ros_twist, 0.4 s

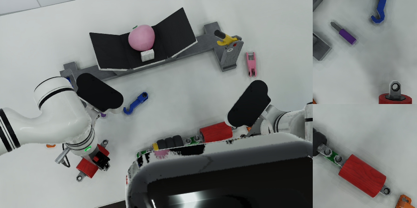R 230 -204 68, 30 3 -95, 60 -79 16, 33. L 251 157 70, 0 1 -100, -73 -68 0, 42. Camera 16 71 922, 36 -9 -93, -24 -97 0

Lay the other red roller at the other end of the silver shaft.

right_twist: {linear: {x: -0.015, y: -0.052, z: -0.015}, angular: {x: 0.22, y: -0.08, z: -0.67}}
right_gripper: {position: 0.033}
left_twist: {linear: {x: -0.005, y: -0.057, z: 0.000}, angular: {x: 0.00, y: 0.00, z: -0.71}}
left_gripper: {position: 0.000}
